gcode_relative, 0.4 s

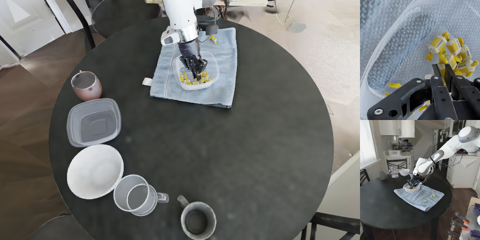R 695 -55 30, 26 27 -93, 62 69 37, 12. Camera 1220 -106 676, -45 -1 -89, -4 100 0

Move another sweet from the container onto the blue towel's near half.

G91 G1 X0.9 Y-0.7 Z44.8 A0.0 B0.0 C0.0 S0.0
